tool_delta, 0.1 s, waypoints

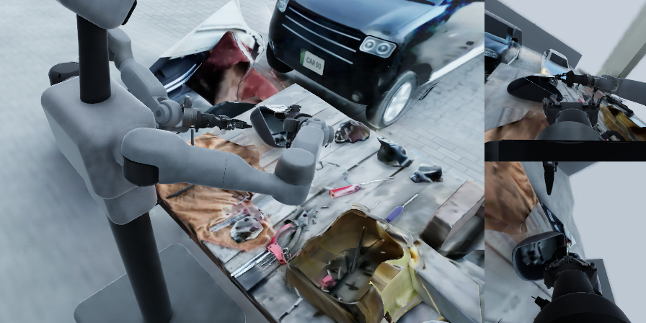R 166 860 1265, -20 35 92, 9 -92 37, 5. L 18 832 1136, 97 21 11, 20 -46 -87, 89. Camera 1029, 0 66 75, 100 0 0

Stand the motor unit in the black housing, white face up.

R499494502500501502495 L501500500500500500501
